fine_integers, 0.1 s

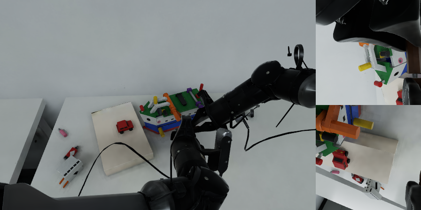R 352 -51 153, 3 65 -76, -89 -33 -32, 11. L 322 -11 171, 87 3 -50, -50 9 -86, 8. Camera 37 36 585, 68 1 -73, -1 -100 -3
35188,-5087,15298,-21177,13103,4389,1126,32216,-1081,17099,-15090,16219,-8417,758

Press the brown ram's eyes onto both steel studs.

35657,-5869,15027,-21257,13148,4222,0,32318,-711,17042,-15231,16039,-8238,0
